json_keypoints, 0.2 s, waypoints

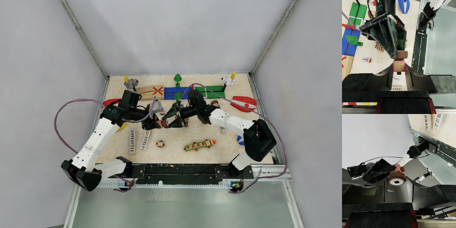R 198 66 263, -20 95 -25, -52 -31 -80, 51. L 185 103 267, 7 -83 -56, -98 -16 12, 31. Camera -156 12 972, 49 4 -87, 1 -100 -4
{"right": {"points": [221.9, -47.5, 292.3, 216.8, 77.6, 291.2, 179.7, 55.2, 234.4]}, "left": {"points": [176.9, 201.7, 334.1, 159.9, 98.4, 270.1, 210.0, 106.8, 263.8]}}

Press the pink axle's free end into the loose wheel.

{"right": {"points": [218.7, -37.1, 288.7, 203.9, 81.5, 270.6, 188.3, 72.1, 246.6]}, "left": {"points": [177.9, 197.3, 338.5, 174.4, 93.4, 277.7, 194.2, 95.9, 275.6]}}
